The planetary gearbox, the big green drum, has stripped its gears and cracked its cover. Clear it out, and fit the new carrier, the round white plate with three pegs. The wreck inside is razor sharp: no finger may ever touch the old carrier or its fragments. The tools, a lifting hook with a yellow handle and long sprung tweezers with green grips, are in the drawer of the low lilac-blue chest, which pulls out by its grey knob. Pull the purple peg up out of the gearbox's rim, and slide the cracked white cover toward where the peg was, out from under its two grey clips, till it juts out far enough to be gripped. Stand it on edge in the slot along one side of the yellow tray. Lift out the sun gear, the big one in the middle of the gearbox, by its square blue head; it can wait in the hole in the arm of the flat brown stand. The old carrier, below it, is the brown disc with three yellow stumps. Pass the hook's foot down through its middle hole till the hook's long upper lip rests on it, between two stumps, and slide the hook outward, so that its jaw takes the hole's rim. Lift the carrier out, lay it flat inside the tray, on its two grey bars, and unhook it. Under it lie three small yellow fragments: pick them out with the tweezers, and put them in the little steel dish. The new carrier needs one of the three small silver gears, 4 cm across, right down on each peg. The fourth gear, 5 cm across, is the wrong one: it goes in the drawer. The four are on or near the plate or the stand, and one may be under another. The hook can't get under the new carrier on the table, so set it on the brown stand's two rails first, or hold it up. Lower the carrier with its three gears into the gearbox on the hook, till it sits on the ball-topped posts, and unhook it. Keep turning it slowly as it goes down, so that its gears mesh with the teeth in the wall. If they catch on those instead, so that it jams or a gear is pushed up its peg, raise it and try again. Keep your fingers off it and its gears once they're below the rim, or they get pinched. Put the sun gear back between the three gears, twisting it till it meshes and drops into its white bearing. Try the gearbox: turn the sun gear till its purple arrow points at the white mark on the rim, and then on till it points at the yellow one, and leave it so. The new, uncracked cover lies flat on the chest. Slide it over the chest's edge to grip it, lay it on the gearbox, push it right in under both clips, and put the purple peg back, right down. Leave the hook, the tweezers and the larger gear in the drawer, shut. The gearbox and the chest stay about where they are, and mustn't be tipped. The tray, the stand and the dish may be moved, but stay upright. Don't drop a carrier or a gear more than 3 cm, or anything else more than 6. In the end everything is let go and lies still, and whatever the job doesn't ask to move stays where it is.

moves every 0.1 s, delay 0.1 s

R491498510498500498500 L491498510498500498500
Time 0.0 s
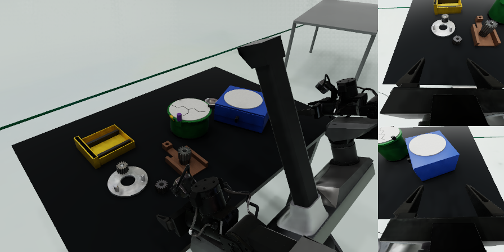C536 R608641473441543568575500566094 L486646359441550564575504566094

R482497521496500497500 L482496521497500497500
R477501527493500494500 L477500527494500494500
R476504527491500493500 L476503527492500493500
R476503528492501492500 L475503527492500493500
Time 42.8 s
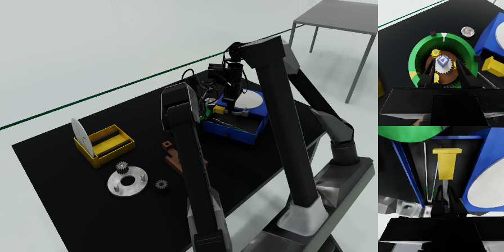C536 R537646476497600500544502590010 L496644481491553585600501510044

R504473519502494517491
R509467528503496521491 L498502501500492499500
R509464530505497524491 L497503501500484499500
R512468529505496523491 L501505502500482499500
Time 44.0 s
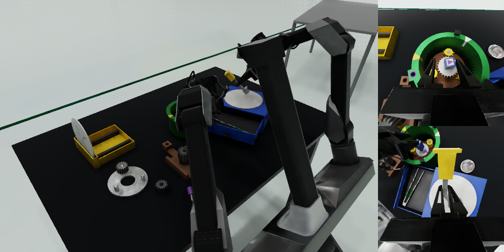C536 R547628505426567504514509599010 L492648481440553560571500571044

R513485516507497515491 L504509505500491500500
R510486513507497513491 L502508504500493500500
R505490507505498507491 L502506503499497500500
R504491505504499505491 L502505503
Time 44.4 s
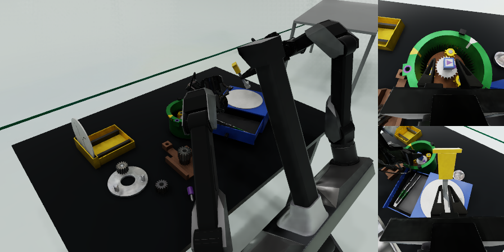C536 R551626511416554506510506599010 L493651482435553554564500577044

R503489505504497507491 L501504503
R504491506504498507491 L500504503
R503493505503498506491 L500505502
R503493504503498505491 L500504502
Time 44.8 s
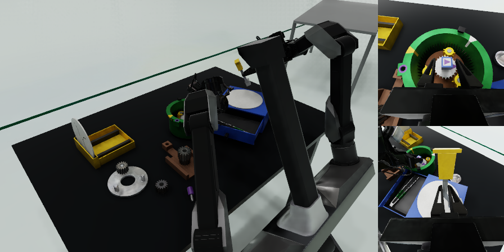C536 R553623513412547505507502600010 L493652483435553554564500577044

R503494505503498505491 L499504503
R503494504503498505491 L498504503
R502495503502499503491 L498503502
R500496500 L499502501501499499460
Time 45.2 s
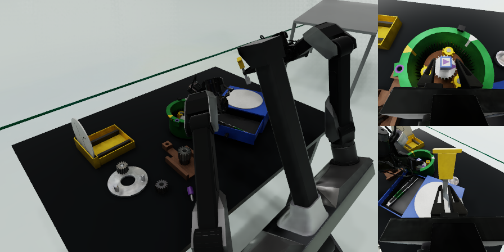C536 R554622515410542504505500600010 L493653484434553554563500577044

R499495498 L499501500501500499460
R499495498 L499500500500500500471
R499495498 L499500500500500500477
R498495498 L499500500500500500477
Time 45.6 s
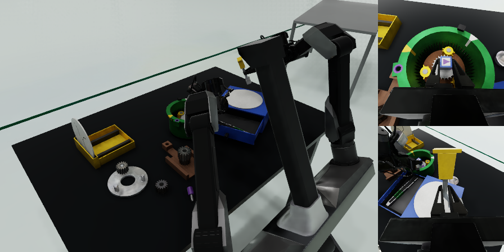C536 R554622515409542504505500600010 L493653484434553554563500577024

R499496499 L499500500500500500477
R499497499
R499498499
hold
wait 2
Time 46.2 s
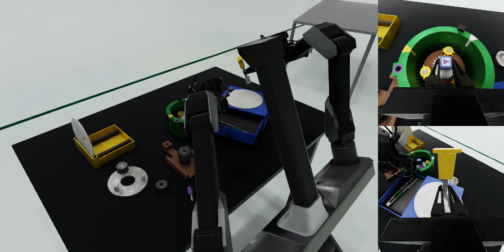C536 R554622515409542504505500600010 L493653484434553554563500577024

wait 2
L500495502
L500491504
L500486504
L501482503
L500476503503499499490
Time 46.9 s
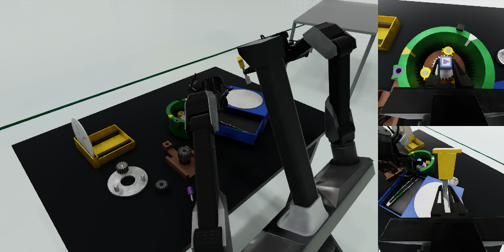C536 R554622515409542504505500600010 L493653485435555553565503576024

L500472502503498499490
L501466499503506500490
L503463498503515500490
L501458494504518499490
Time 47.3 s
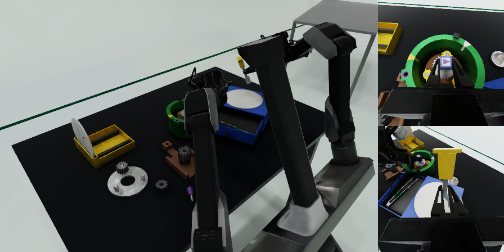C536 R554622515409542504505500600010 L494646485441555559572503569024

L499454493504518499490
L497454492504518499490
L497455493504518499490
L496457492503518499490
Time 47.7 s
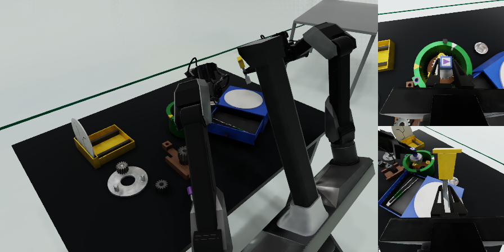C536 R554622515409542504505500600010 L496634483461556573589502546024

L496458492504518499490
L491463487504516499490
L486470482503515500490
L480481476503515500490
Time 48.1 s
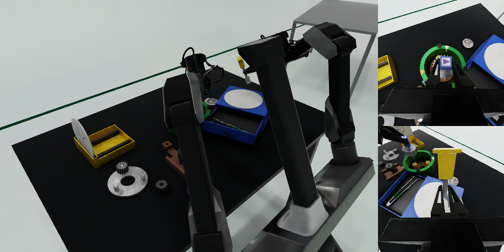C536 R554622515409542504505500600010 L495625479483556581598500520024

L475489471503515500490
L477492476503510500490
L478495478503509500490
L481500477503512500490
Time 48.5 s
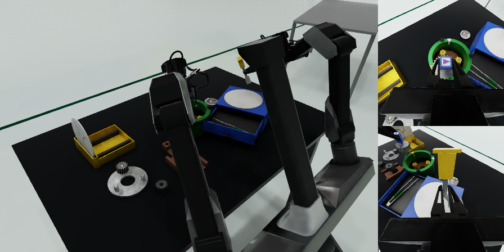C536 R554622515409542504505500600010 L488626470502555583600498499024

L478505475502510501490
L478507476502510501490
L480510477503512501490
L480515476502511501490
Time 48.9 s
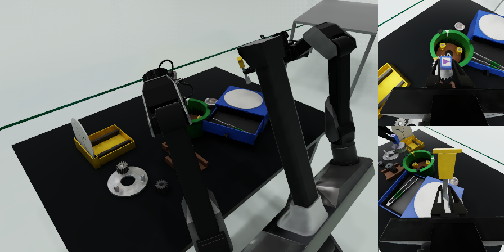C536 R554622515409542504505500600010 L481631460517555582598498481024

L487509485501506501490
L490507491502504501490
L495507492503506500490
L493512491501505500490
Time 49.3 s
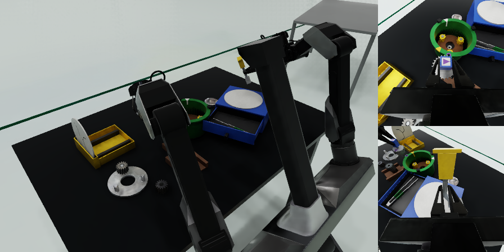C536 R554622515409542504505500600010 L476637454525554580596498472024

L495510494501505501490
L498508499502503501490
L500506501
L501506501
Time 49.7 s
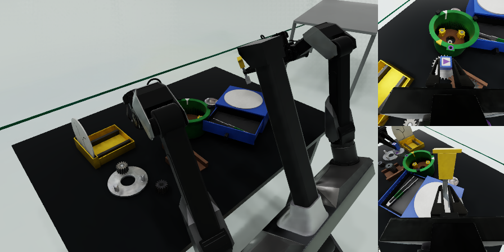C536 R554622515409542504505500600010 L475642452527554579595498469024

L501504502
L501503502
L501503502
L502504502
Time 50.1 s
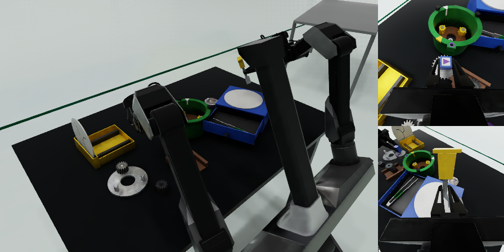C536 R554622515409542504505500600010 L475645452527554579595498469024

L502501502
L502498502
L501495502
L501494502
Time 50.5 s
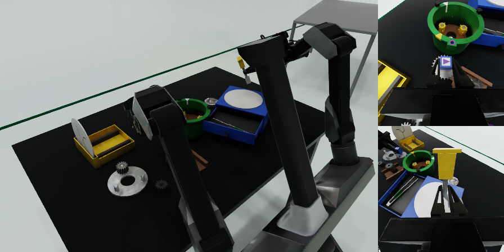C536 R554622515409542504505500600010 L475647451527555579595498469024

L501494502
L501494503
L501495502
L500496502
L500497501
L500498501
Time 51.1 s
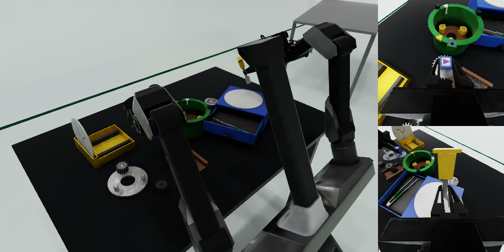C536 R554622515409542504505500600010 L475646452527554580595499468024

hold
hold
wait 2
L502503499
L503507498501499501490
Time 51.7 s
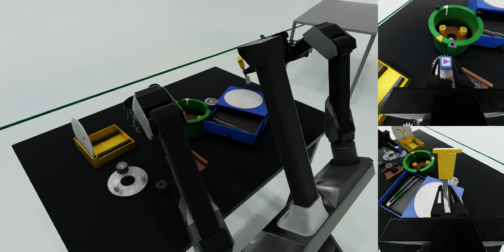C536 R554622515409542504505500600010 L475646452527553580595499468024

L503509497
L502510497
L500509499
L500510499
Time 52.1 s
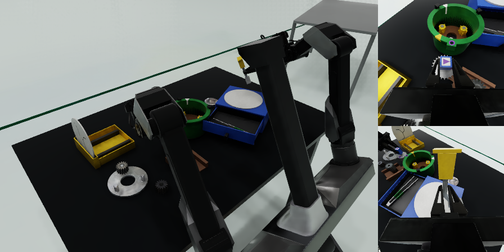C536 R554622515409542504505500600010 L475648452526552581595501469024

L500512499
L500512499
L499509499
L499506499
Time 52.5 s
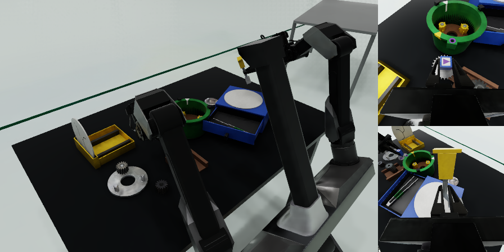C536 R554622515409542504505500600010 L475650452526552581595501469024

L500505498
L500505498
L500505498
L500505498
L500504499
L500503499
L501502499
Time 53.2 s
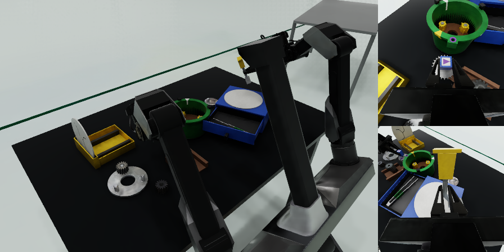C536 R554622515409542504505500600010 L475651452526552581595501469024

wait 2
L500504500
L500506501
L500507501
L500504501500500500521
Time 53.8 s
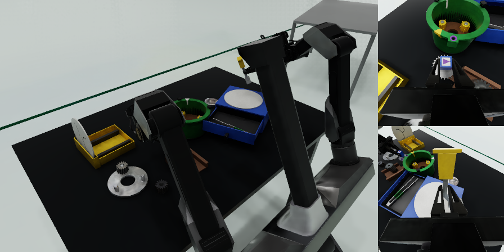C536 R554622515409542504505500600010 L475652452526553581595501469024

L500501501500500500521
L500500501500500500517
hold
hold
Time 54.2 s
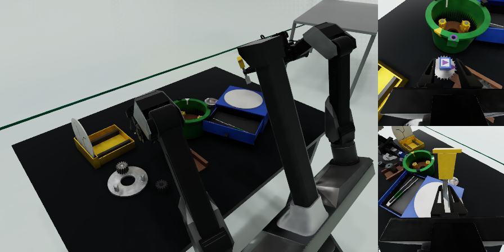C536 R554622515409542504505500600010 L475653452526553581595501469044

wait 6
L499488497
L498477495
L500470492
L502471490
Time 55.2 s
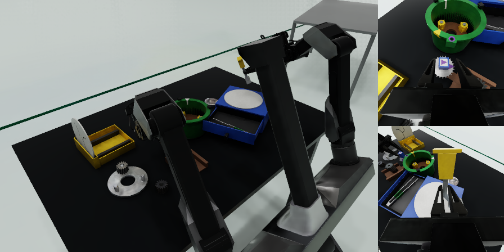C536 R554622515409542504505500600010 L476647450527553580595500469044

L513481482499501501513
L522490475497501502513
L523494476497501501507
L524496476498502501510
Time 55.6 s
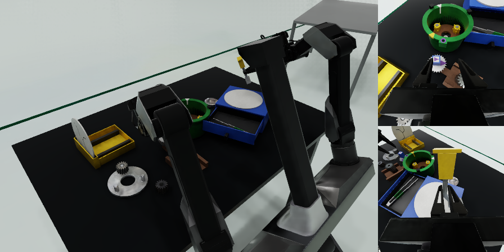C536 R554622515409542504505500600010 L482642443527556579595500468056

L525500474497502501509
L526502474497502501505
L517500483
L512504488499501501500
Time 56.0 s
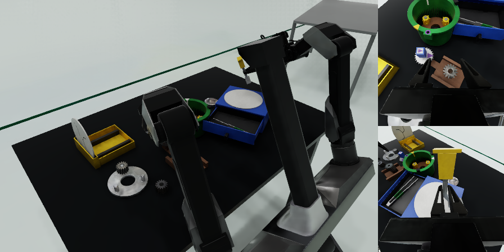C536 R554622515409542504505500600010 L490643434528559576594500466064

L510510489
L510511490498501500500
L506511494
L502510498
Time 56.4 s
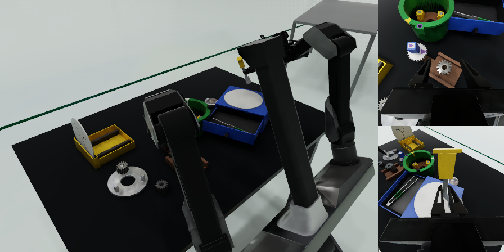C536 R554622515409542504505500600010 L493646431527560575594500466064

L501511499
L501512498
L501511498
L500511499
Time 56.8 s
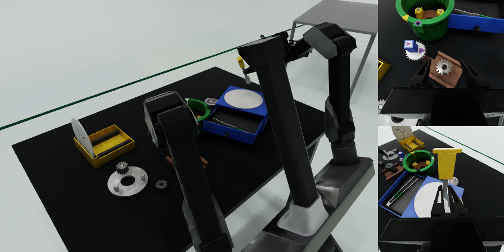C536 R554622515409542504505500600010 L493649431527560575594501466064

L501510499
L501508498
L500505498
L500503499
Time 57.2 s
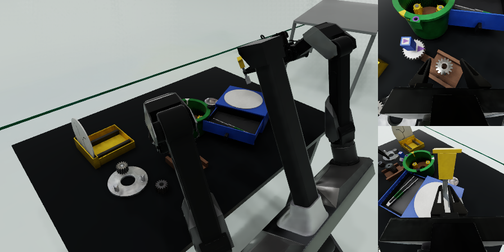C536 R554622515409542504505500600010 L493652431527560575594500466064

L500502499
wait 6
L499510500
L499519499499499500500
L500519498497499499500
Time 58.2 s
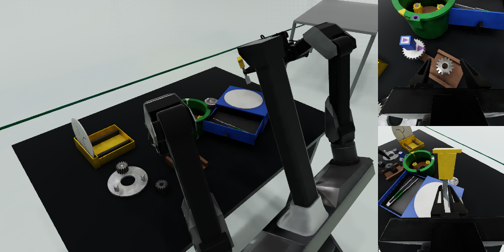C536 R554622515409542504505500600010 L493655431527560575594501466064

L500517499
L499514500
L500514499
L501510499
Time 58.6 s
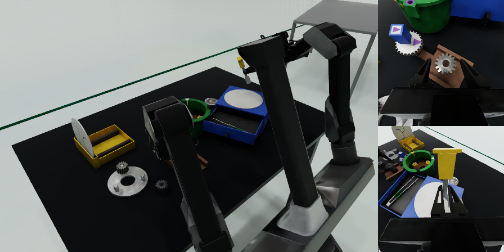C536 R554622515409542504505500600010 L493660431527561574594499466064

L500507500
L500507500
L500508500
L501509500
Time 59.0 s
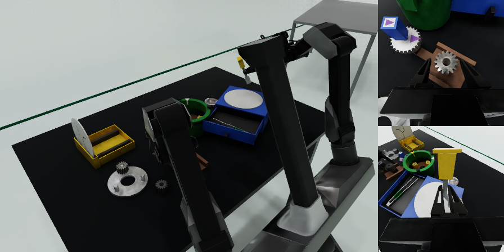C536 R554622515409542504505500600010 L493663431527561574594499466064

L500508500
L500505499499500500460
L500502499499500500460
L500500500500500500460
